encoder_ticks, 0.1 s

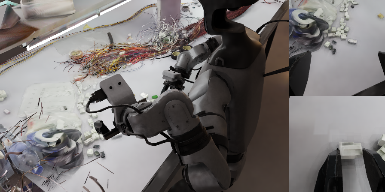R joints -34 -61 55 -16 35 8 37, 195 -38 23, 0 81 -59, 100 0 -1, 26. L joints 40 64 104 -37 -63 86 -59, 156 278 222, 73 -33 -60, -36 -93 7, 80. Camera -156 624 656, 43 -65 -63, -83 -55 0
1657,1349,2672,1861,2443,2139,2474,26,2504,2774,3236,1630,1334,3031,1378,80

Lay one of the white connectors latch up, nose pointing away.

1691,1380,2662,1890,2411,2114,2482,15,2504,2774,3236,1630,1334,3031,1378,80
